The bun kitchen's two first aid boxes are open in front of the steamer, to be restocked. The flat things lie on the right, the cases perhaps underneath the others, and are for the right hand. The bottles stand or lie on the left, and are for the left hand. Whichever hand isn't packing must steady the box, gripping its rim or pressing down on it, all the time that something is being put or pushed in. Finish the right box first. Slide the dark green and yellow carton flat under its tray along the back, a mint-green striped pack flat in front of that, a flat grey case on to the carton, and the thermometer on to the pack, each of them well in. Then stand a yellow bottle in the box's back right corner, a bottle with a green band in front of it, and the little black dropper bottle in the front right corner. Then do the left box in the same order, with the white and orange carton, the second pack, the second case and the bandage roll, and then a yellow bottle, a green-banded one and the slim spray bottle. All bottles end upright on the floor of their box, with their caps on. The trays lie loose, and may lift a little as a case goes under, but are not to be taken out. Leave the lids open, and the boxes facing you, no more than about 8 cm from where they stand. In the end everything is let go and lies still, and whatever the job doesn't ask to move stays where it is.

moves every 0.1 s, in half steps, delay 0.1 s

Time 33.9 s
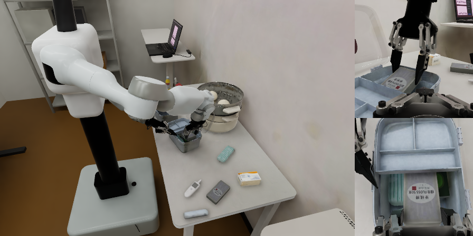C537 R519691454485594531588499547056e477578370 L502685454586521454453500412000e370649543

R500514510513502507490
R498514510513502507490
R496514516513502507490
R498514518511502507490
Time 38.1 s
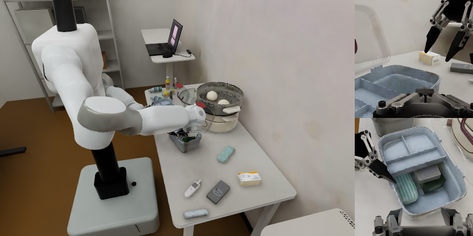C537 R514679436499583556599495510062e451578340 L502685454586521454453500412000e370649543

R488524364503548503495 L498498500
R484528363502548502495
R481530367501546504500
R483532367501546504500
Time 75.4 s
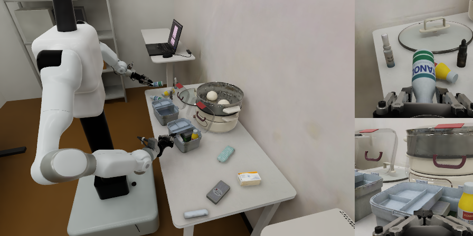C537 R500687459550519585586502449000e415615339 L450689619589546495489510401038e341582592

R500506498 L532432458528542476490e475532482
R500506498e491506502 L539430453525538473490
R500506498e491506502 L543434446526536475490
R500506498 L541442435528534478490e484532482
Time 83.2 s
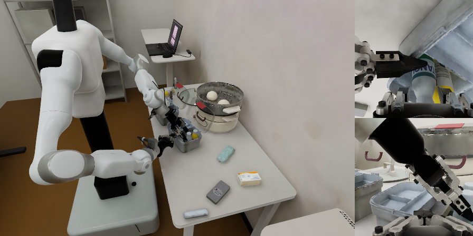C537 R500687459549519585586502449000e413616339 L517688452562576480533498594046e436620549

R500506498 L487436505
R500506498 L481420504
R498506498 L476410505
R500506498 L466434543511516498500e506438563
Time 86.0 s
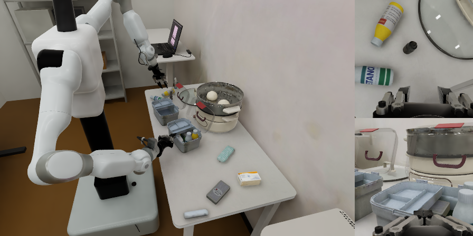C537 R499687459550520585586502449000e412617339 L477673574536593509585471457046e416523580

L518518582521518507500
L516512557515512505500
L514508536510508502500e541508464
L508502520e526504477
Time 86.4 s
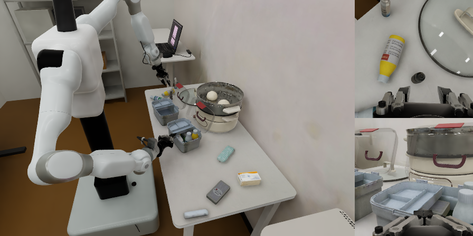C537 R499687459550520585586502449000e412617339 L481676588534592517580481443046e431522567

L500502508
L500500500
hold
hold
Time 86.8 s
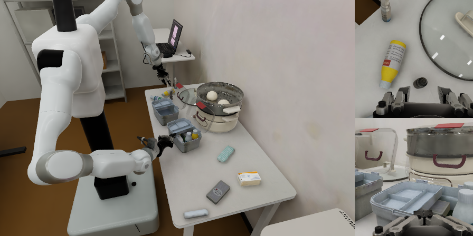C537 R499687459550520585586502449000e412617339 L481677590534592518580482442046e434523565

L506514499
L510528502
L517548506
L523560509e546558488
L523560509e547558484
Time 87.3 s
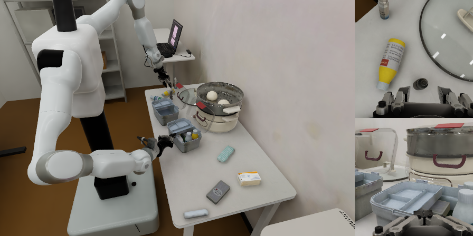C537 R499687459550520585586502449000e412617339 L483684590534592518580481443046e437529565

L518552510
L512536509
L512524503
L506512501498500500461
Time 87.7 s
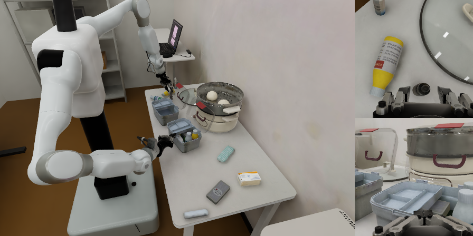C537 R499687459550520585586502449000e412617339 L486693592534592518580482442046e443538564

L502504498498500500461e511504488
L502500500500500500472e509500488
L500500502502500500489
L500500502500500500489
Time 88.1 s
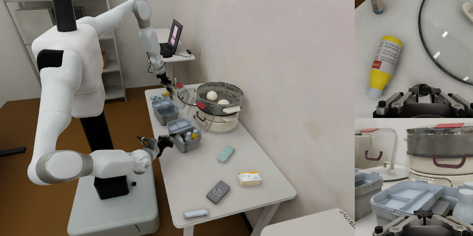C537 R499687459550520585586502449000e412617339 L487694592534592518579481442019e445539563

L500500500500500500489
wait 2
L500482500
L500462500
L502430500
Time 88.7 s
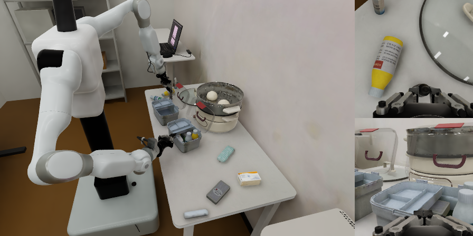C537 R499687459550520585586502449000e412617339 L486693592534592518580482442019e444538563

L500410500502500498490
L500396502508498494490
L498394500512498490490
L496392499512498490490
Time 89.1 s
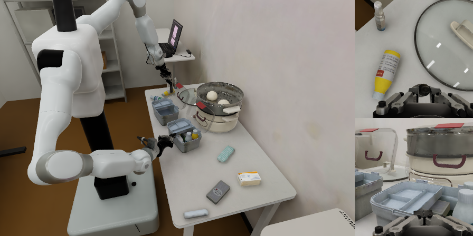C537 R499687459550520585586502449000e412617339 L487674593537591521579481442019e438522559

L495392497512496490490
L498392500513496489490
L497394497512498490490
L498406500512498492490
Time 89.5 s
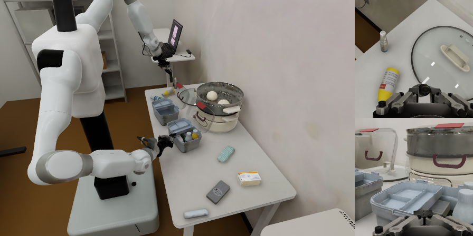C537 R499687459550520585586502449000e412617339 L486652593542585531580482442019e426506555

L500418498510498492490
L498442498508498494490
L498460500505498495490
L498482502
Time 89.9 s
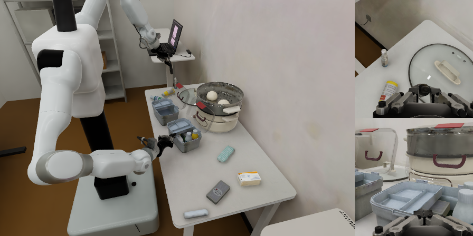C537 R499687459550520585586502449000e412617339 L486638592546581537579482442019e417497551

L500492502
hold
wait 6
R500502502 L491504486495492503490
R502504502 L480508471491482504490
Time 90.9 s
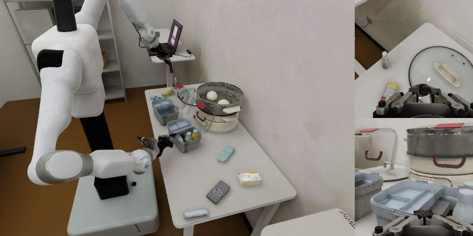C537 R499687459550520585586502449000e412617339 L486636593545581538581481444019e415496550

R502504502 L474512443482472506490
R502506500 L467514429477464509490e474500525
R500506500 L473512418478460507490e475508537
R500506500 L480512416478454505490
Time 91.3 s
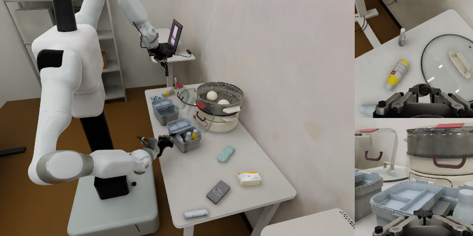C537 R500687459549520585586502449000e412617339 L478639582531588537593481468019e412496552

R500506500 L485512413476454505490
R500506500 L488514417478452505490e509520525
R500506500 L493512421479450501490e516522522
R500506498 L498512418480450500490
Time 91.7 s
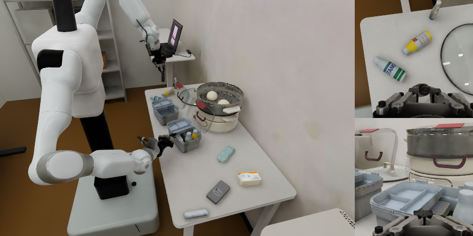C537 R500687459549520585586502449000e412617340 L474641566514594531598483508019e412498556

R500506498 L503510425482452500490
R500506498 L508510426482452498490
R500506498 L511508433482454496490e528500476
R500506498 L510508437483456494490e527490461
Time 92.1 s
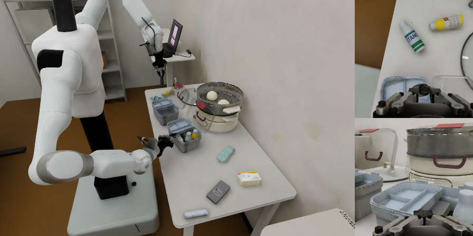C537 R500687459549520585586502449000e412617340 L473643550504598521588486546019e416502559

R500506498 L513506452487458495490
R500506498 L511506451486458497490
R500506498 L513506450485460495490e520494468
R500506498 L515506452485460495490e520488457
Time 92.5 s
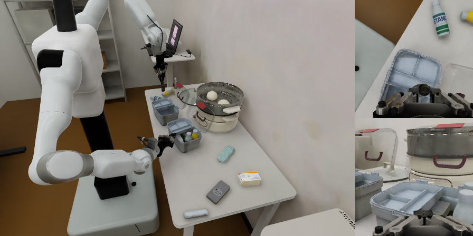C537 R500687459549520585586502449000e412617340 L475645538502599510568491573019e420501554

R500506498 L515504460489460495490
R500506498 L517504459487460495490
R500506498 L517506453485460495490
R500506498 L519506453483458494490
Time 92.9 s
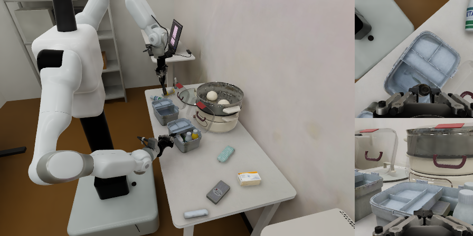C537 R500687459549520585586502449000e412617340 L477645528503600501541498591019e423500549

R500506498 L519506451482456496490
R500506498 L519506453482456496490
R500506498e491508504 L522506450480454496490e507522530
R500506498e491508504 L520508449480450498490e507528543
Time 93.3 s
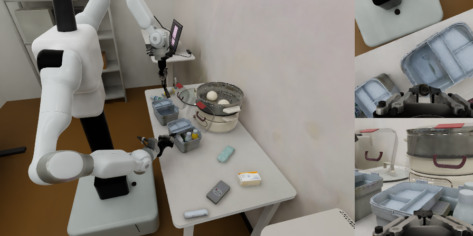C537 R500687459549520585586502449000e412617340 L481646518508599489508510599019e425501548

R500506498 L519508443476448499490
R500506498 L521508441475448501490
R500506498 L523510444475444503490
R500506498 L525510444475442503490e514540538
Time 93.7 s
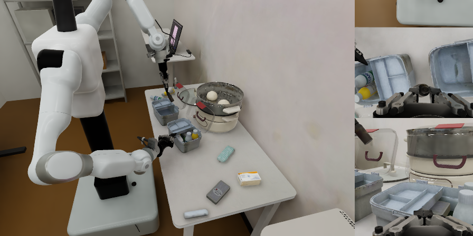C537 R500687459549519585586502449000e411618340 L486647507515596477469527591019e427506554

R500506498 L525508444472440504490e514548546
R500506498 L522508437470440507490
R500506498 L524510438471440510490
R500506498 L528510441471438510490
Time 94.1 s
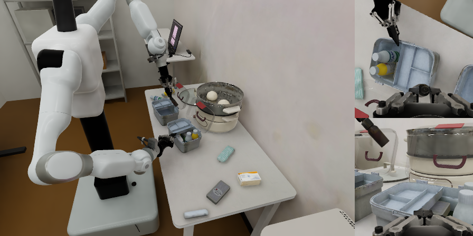C537 R500687459549519585586502449000e411618340 L491649495524591467432540561018e430515561

R500506498 L529510443471440512490e525564534
R500506498 L525512444472440514490e525572534
R500506498 L527510445472440516490
R500506498 L525510444474444517490
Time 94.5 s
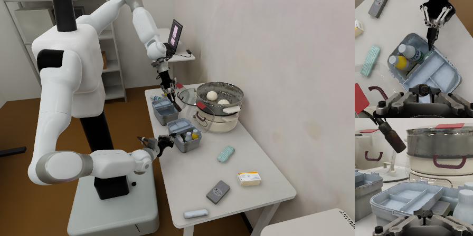C537 R500687459549519585586502449000e411618340 L496651486532587463411541521018e435525565

R500506498 L526510450476446517490
R500506498 L523510452478446517490
R500506498 L522510456480448518490
R500506498 L520512455482450518490
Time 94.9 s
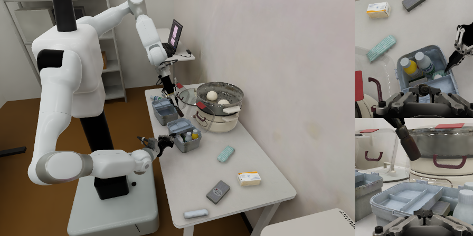C537 R500687459549519585586502449000e411618340 L502653475537584462408527470018e441538566

R500506498 L517512459483450519490e530532474
R500506498 L515512460483452519490e530520466
R500506498 L519510463486452517490
R500506498 L518512465486452517490
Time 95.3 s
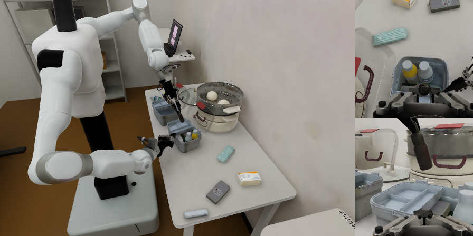C537 R500687459549519585586502449000e411618340 L505656467539586466424509436018e448545562

R500506498 L515510462486450517490
R500506498 L514512464488448518490
R500506498 L513512462488448516490
R500506498 L513514462488444516490
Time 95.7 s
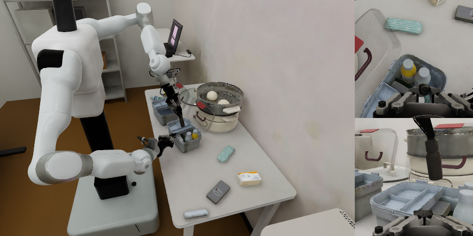C537 R500687459549519585586502449000e411618340 L508658461539588474454494411018e453553556

R500506498 L510516465490442516490
R500506498 L508514465490444516490e519590469
R500506498 L507512471491452512490e510602482
R500506498 L500514473492458510490
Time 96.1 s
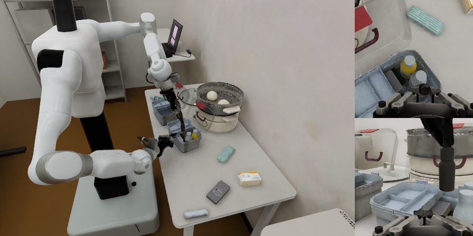C537 R500687459549519585586502449000e411618340 L509661455539591485494486401018e458565548

R500506498 L500508480494470507490
R500506498 L501506486497480505490e498560489
R500506498 L503504495498490502490e494552499
R500506498 L499504494
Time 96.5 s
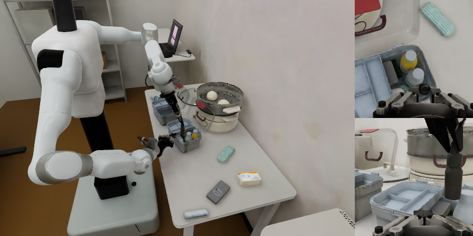C537 R500687459549519585586502449000e411618340 L509663452537592490514483402018e459576545

R500506498
R500506498
R500506498
R500506498
R500506498
R500506498
R500506498
R500506498
R500506498
R500506498
R500506498
R500506498 L500512500502502502490
R500506498 L500524502
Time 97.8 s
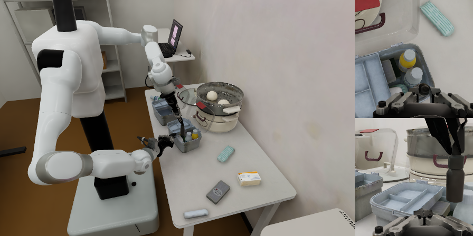C537 R500687459549519585586502449000e411618340 L509663451537592489515482403018e458579545

R500506498 L501542504502506500490e492542500
R500506498 L499554504502508500490e490554500
R500506498 L497562503502506502490
R500506498 L502560500502506502490
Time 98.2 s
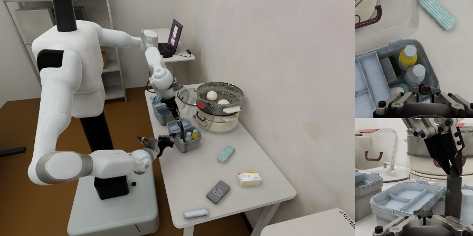C537 R500687459549519585586502449000e411618340 L509672451536592488511483402018e457586545

R500506498 L500558500502506502490
R500506498 L503554497500506500490e489546493
R500506498 L503546497e487548493
R500506498 L501542494500502502490
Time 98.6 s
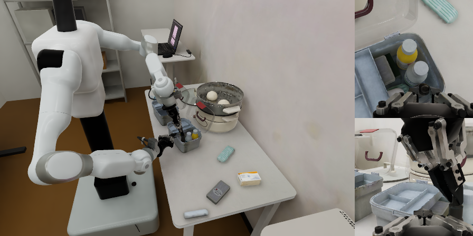C537 R500687459549519585586502449000e411618340 L510683451536592486506483402018e456592544

R500506498 L506532493
R500506498 L505528495500502500490
R500506498 L503526497
R500506498 L505524497502502502490e492528490
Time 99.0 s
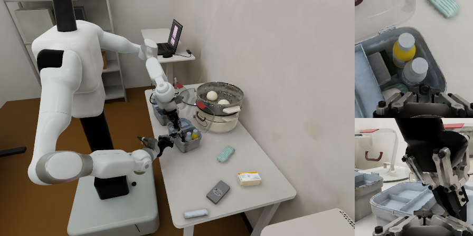C537 R500687459549519585586502449000e411618340 L511689450536592485505482402018e454597542

R500506498 L503520495e490530490
R500506498 L501516494
R500506498 L502508498500500500514
R500506498 L500504498500502500508
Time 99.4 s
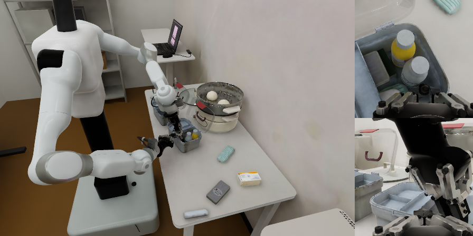C537 R500687459549519585586502449000e411618340 L512692449535593485504483402019e453601540

R500506498 L500502500502500500505
R500506498
R500506498 Le496508499
R500506498 Le496508501
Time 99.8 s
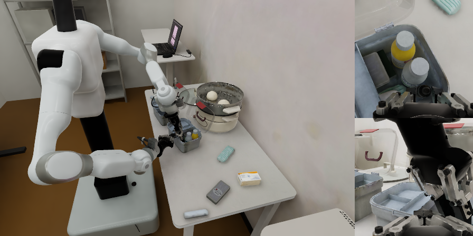C537 R500687459549519585586502449000e411618340 L512692449535593486504483401026e453601540

R500506498
R500506498
R500506498
R500506498
R500506498
R500506498
R500506498
R500506498
R500506498
R500506498
R500506498
R500506498
R500506498
R500506498
R500506498 L495486503494502499500
R500506498 L492472508491504496500
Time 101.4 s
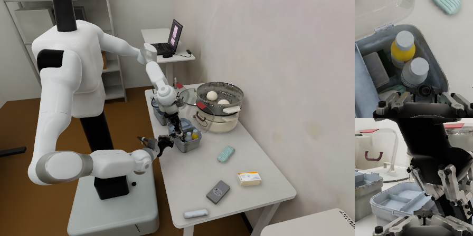C537 R500687459549519585586502449000e411617340 L512692449535593485504483402026e453602541

R498490498 L492454510489502495500
R499474496 L496440509491502494500
R497456475 L498420508497500495500e491490531
R499438457501504496500 L498410508e498488518
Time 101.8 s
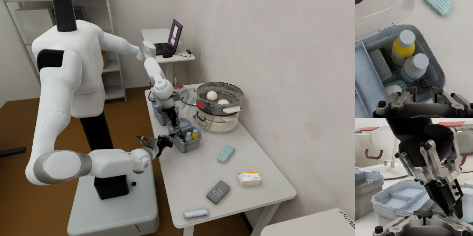C537 R499686458549522584586503449000e411615338 L508684451536591480501478402025e450600549

R539444435497516495500 L481434531499502485500
R572456424496522499500 L468466569501506469500
R592456420495526497514 L450494587502508466494
R598452422493526496511e503466486 L441502579499510467494e412516599
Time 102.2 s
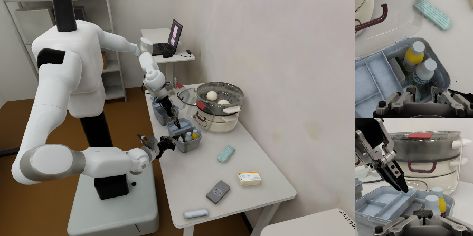C537 R505680446557524578580502440000e411605332 L506674458545587480497479402025e446599558

R596454427490528500523 L442504575499510469489e406518591
R603456427489530502516 L444506574499508469492
R603470435490532508526 L449504573501508469491
R611480435487536511519 L449508571500508471495
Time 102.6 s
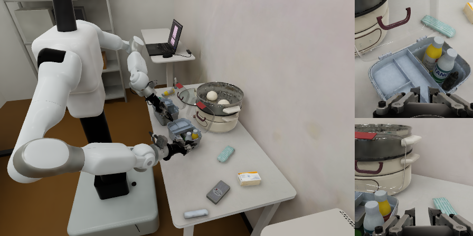C537 R527676425573535558563498422026e413600330 L494675476566571475484482403013e425601579

R611492445489538514530 L456506570500508473495
R611504451492540519521 L455510574500508473500e395490554
R605524454496540516526 L457506574500506471493e391488547
R601534459500540510517e531602573 L454512578500504473500
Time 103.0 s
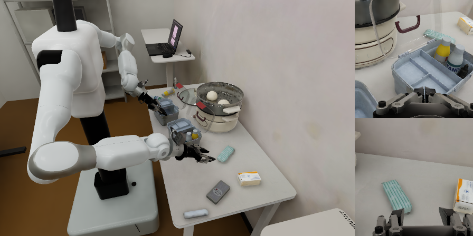C537 R543682412578552534542495410056e417606334 L486675488577557471474486405004e408598590

R577540458512530492510e505586561 L456510578500506471500
R563528459521522472500 L456512586503506470500
R543532446513520478500 L454514586503506470500
R539524453509518488500 L454516586503508470500
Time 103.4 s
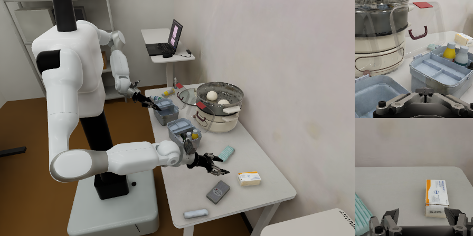C537 R560691399587546517520498402072e419622345 L475676504586536465465493406000e388594597

R541500472507512489500 L462516578502506474500e445492506
R535492481506510493500 L470516571503504478500e454500502
R522488495505504495500 L493518539503502486500
R514484501 L511528517
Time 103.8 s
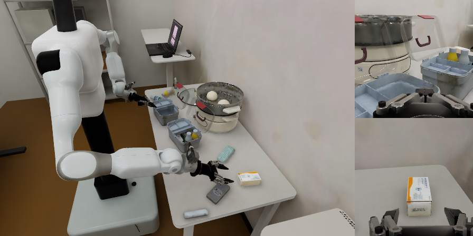C537 R565695393590542511512500401072e420627350 L467679516589522461460499408000e379593598

R510484502 L518516500
R509482504 L514514503
R509482504 L511506507e491510496
R507486506 L509498506e488504499
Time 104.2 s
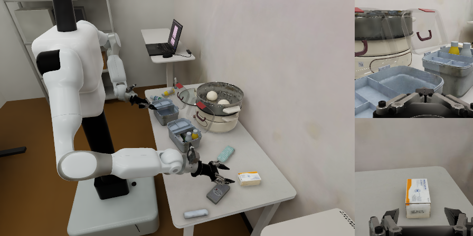C537 R566694393590542511512501401072e420627350 L468684516589521461460500409000e381596597

R503492505 L506494510
R502494502 L506494510
L506494508
L506494508
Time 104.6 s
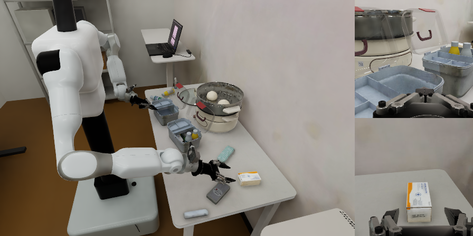C537 R567693393591541511512502401072e420627350 L469684516590521461460500408000e380597596

L505496505
L505496503
L503496503
hold
